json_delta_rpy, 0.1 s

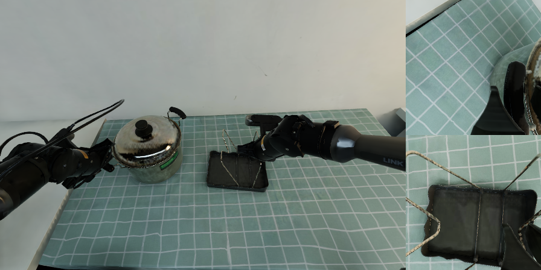R 341 -115 109, 44 6 -90, -3 -100 -9, 19. L 303 332 153, 55 14 -82, 67 -67 32, 38. Camera 16 30 573, 67 3 -75, -1 -100 -5

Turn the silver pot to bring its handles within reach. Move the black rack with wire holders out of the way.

{"right": {"position": {"x": -1.6, "y": -0.4, "z": -0.9}, "rotation": {"roll": -0.8, "pitch": 0.2, "yaw": 0.2}, "grip": 0.18}}
